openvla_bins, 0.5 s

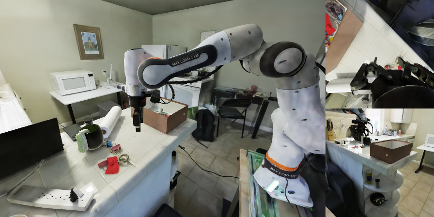R -114 88 630, -2 92 40, 0 40 -92, 76. Camera 471, 2 -91 -42

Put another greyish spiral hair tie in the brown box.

109 154 102 128 121 124 220
